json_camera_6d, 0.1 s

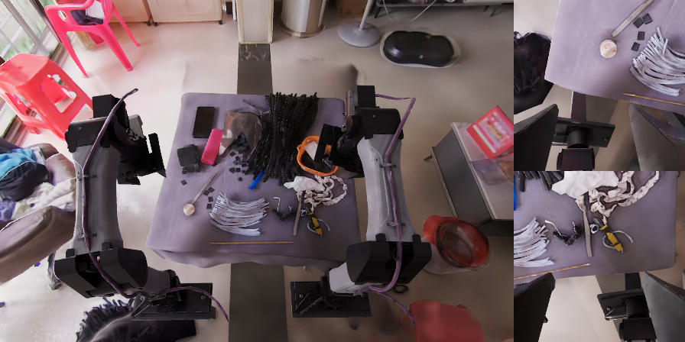R 208 -6 737, -1 20 98, 96 29 -5, 87. L -286 13 732, 1 19 98, 96 -29 5, 69. Camera 886, -1 -51 -86
{"right": {"position": [0.208, -0.006, 0.737], "rotation": [0.294, -0.937, 0.189, 0.956, 0.290, -0.051], "gripper": 0.087}, "left": {"position": [-0.286, 0.013, 0.732], "rotation": [-0.293, -0.939, 0.182, 0.956, -0.289, 0.048], "gripper": 0.069}}

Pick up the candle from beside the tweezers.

{"right": {"position": [0.182, -0.001, 0.765], "rotation": [0.531, -0.816, 0.230, 0.847, 0.516, -0.127], "gripper": 0.056}, "left": {"position": [-0.278, 0.027, 0.759], "rotation": [-0.488, -0.838, 0.245, 0.873, -0.474, 0.116], "gripper": 0.068}}
